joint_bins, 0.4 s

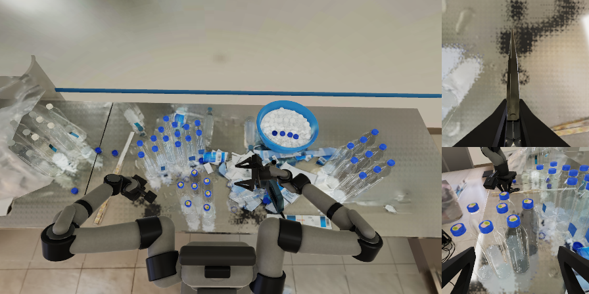R joints -33 89 -46 -131 61 -9 -51, 355 -79 261, 4 97 -25, 99 -7 -11, 81. L joints -8 115 -21 -132 -8 -11 -51, 326 358 99, 2 0 -100, -87 50 -2, 11. Camera -90 3 1229, 51 -1 -86, 1 -100 2

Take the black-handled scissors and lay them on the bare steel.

125 127 123 130 128 128 128 231 154 116 131 132 93 147 138 2
